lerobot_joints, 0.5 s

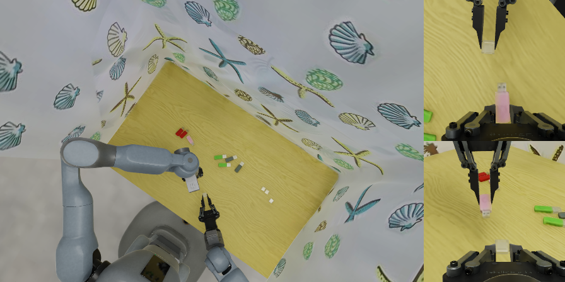R joints -28 30 -50 127 54 -17 25, 360 -9 71, 55 60 -58, 74 -68 0, 18. L joints -41 -56 90 -100 -24 16 60, 403 76 85, -11 -14 -98, -78 63 0, 19. Camera 468 23 1451, 9 6 -99, 56 -83 0
{"right_j1.pos": -28.3, "right_j2.pos": 30.2, "right_j3.pos": -50.3, "right_j4.pos": 127.2, "right_j5.pos": 54.2, "right_j6.pos": -17.1, "right_j7.pos": 24.8, "right_grip.pos": 17, "left_j1.pos": -40.7, "left_j2.pos": -55.6, "left_j3.pos": 89.9, "left_j4.pos": -99.5, "left_j5.pos": -24.3, "left_j6.pos": 16.5, "left_j7.pos": 59.8, "left_grip.pos": 18}

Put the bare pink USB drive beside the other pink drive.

{"right_j1.pos": -30.2, "right_j2.pos": 23.9, "right_j3.pos": -48.0, "right_j4.pos": 128.1, "right_j5.pos": 59.4, "right_j6.pos": -13.5, "right_j7.pos": 27.6, "right_grip.pos": 0, "left_j1.pos": -38.7, "left_j2.pos": -54.0, "left_j3.pos": 88.2, "left_j4.pos": -94.2, "left_j5.pos": -23.8, "left_j6.pos": 12.3, "left_j7.pos": 62.0, "left_grip.pos": 0}
